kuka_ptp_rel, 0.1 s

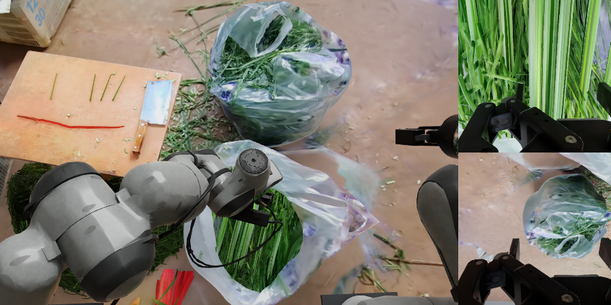R joints -3 -63 -7 -160 -2 126 -7, 351 -433 791, 48 2 -88, -2 100 1, 88. L joints -56 45 1 -109 -2 154 -35, 355 -110 321, -1 0 -100, 28 96 0, 82. Camera 38 -48 1460, 39 -1 -92, -3 -100 -1

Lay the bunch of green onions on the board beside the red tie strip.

L: PTP_REL {A1 0.06, A2 -0.22, A3 0.00, A4 -0.20, A5 0.01, A6 0.00, A7 0.05}
L: GRIP(82.4)
